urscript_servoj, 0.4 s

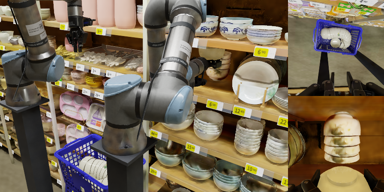R joints -71 -143 -115 78 71 179, 711 -298 147, 100 0 1, 0 100 0, 88. L joints -65 -73 -122 -88 85 19, 328 288 189, -17 -17 -97, 13 -98 15, 29. Camera -569 -807 485, 75 55 -38, 59 -80 0
servoj([-1.2453, -2.4884, -2.0020, 1.3649, 1.2376, 3.1314]) # right
rq_move(0) # right
servoj([-1.1352, -1.2685, -2.1369, -1.5354, 1.4916, 0.3257]) # left
rq_move(171) # left

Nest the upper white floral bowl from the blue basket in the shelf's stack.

servoj([-1.2343, -2.4834, -1.9617, 1.3187, 1.2254, 3.1154]) # right
rq_move(172) # left
